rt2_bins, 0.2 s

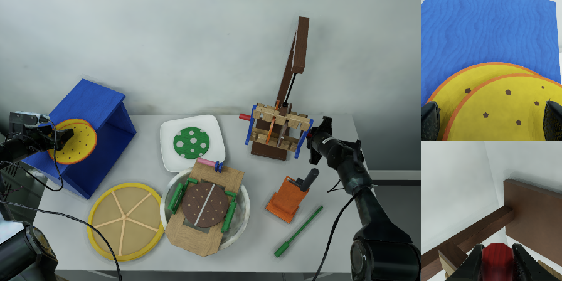R 470 -311 188, 74 3 -68, -67 22 -71, 17. L 439 445 265, 77 -29 -57, -26 -96 14, 69. Camera -2 -11 944, 51 2 -86, 0 -100 -2

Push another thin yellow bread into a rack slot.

0 128 128 128 128 128 128 255 126 127 139 121 129 143 75
